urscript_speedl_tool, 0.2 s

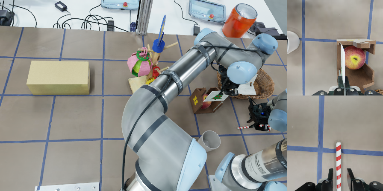R 686 904 406, 0 100 0, -14 0 99, 25. L 466 742 485, 1 100 0, -15 0 99, 3. Camera 954, 12 86 50, 99 -14 0

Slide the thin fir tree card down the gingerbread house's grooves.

speedl(in_tool([0.000, 0.000, 0.000, 0.00, 0.00, 0.00]), a=5) # right
rq_move(180) # right
speedl(in_tool([0.004, -0.008, 0.021, 0.05, -0.01, -0.01]), a=5) # left
rq_move(255) # left
